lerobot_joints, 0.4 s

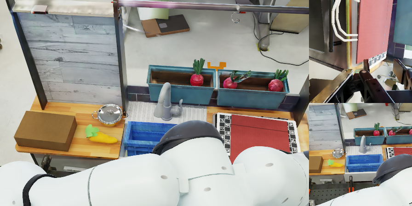R joints -77 62 11 -82 69 132 -43, 411 -617 142, 81 8 -58, 57 6 82, 39. Camera -185 -266 1120, 64 9 -76, 13 -99 0
{"j1.pos": -77.1, "j2.pos": 62.3, "j3.pos": 11.4, "j4.pos": -81.7, "j5.pos": 68.9, "j6.pos": 132.3, "j7.pos": -42.7, "grip.pos": 46}

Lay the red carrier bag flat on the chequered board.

{"j1.pos": -77.0, "j2.pos": 62.9, "j3.pos": 11.5, "j4.pos": -81.0, "j5.pos": 69.0, "j6.pos": 132.6, "j7.pos": -42.6, "grip.pos": 47}
